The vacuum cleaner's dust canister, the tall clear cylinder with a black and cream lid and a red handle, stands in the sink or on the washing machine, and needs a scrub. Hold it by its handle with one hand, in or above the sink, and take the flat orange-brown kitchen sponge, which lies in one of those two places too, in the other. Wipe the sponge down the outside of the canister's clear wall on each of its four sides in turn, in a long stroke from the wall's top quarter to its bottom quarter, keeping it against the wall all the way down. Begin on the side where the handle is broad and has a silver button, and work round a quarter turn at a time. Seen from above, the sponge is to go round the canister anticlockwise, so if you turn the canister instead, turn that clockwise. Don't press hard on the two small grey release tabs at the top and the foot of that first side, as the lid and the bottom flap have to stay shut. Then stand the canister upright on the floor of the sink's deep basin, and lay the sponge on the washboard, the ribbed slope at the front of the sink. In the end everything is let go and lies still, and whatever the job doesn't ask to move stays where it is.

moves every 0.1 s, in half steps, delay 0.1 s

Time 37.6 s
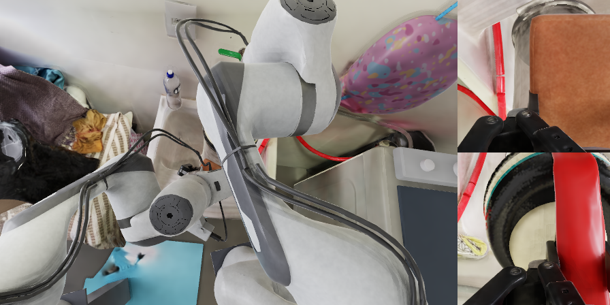C571 R523642320493599509401493507034e546584196 L511690294524589540413501549064e413583205

R520496517510534497490 L498472494495498506490
R520496517510530497490 L503478495495498506490
R519496515510526497490 L505480496495498506490
R521496514510522497490 L506484498495498504490
R521496514510528497490 L508486500493498504490
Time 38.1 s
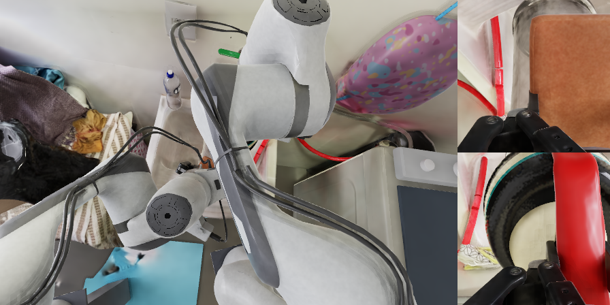C571 R523642320495599510403493524034e544585195 L510685294523588541413500549064e412582202

R522496516510536497490 L509486503493498504490
R522496516510536497490 L510488505493500504490
R522496516511526495490 L511492501495500504490
R521496514511516495490 L508498500495500504490
R521494514509508495490 L507502496495498504490
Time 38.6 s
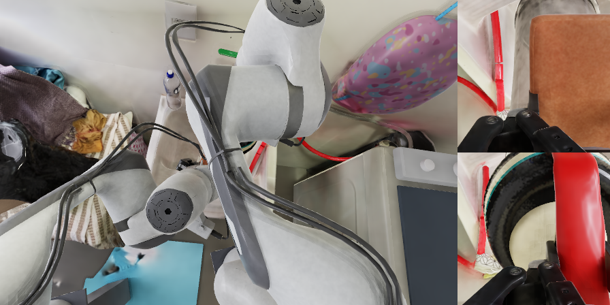C571 R522642320497599511409493540034e542585195 L510683295523588540413501549064e412582201

R524494516510506497490 L507502496493498504490
R524494516510504497490 L507502496493498504490
R524494516510504497490 L507502496493498504490
R521496512509502495490 L510502497
R515498508505500496490 L508504500
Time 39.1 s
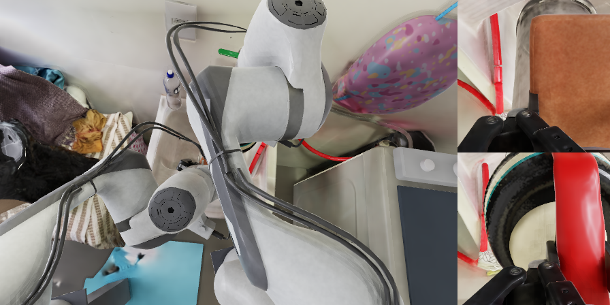C571 R524641322497599514410492543034e541585194 L510682294521589539412500548064e412582201

R509500503 L507506502
R506500500 L505506503
R506500500 L503506503
R505500503 L503504501
R505500503
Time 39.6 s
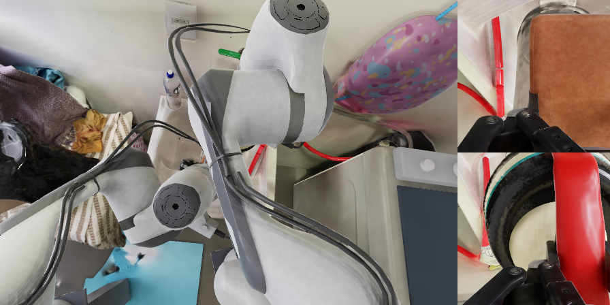C571 R525641322498599515410492543034e541585193 L511683295521590538412500548064e413583202

hold
hold
hold
hold
hold
